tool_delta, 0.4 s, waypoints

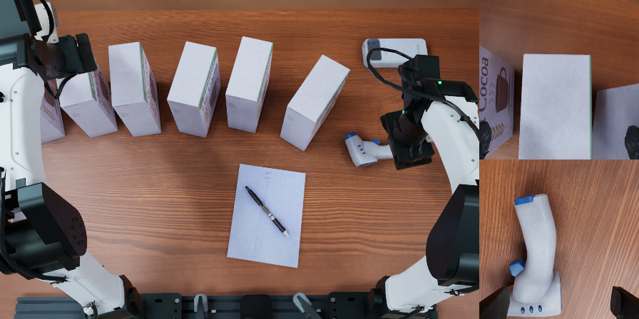R 331 811 290, 15 99 1, 18 -2 -98, 69. L -346 692 430, -13 85 51, 97 -1 26, 94. Camera 911, -1 95 31, 100 1 0

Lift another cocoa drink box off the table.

R507494495502502501501 L501500499500501500501
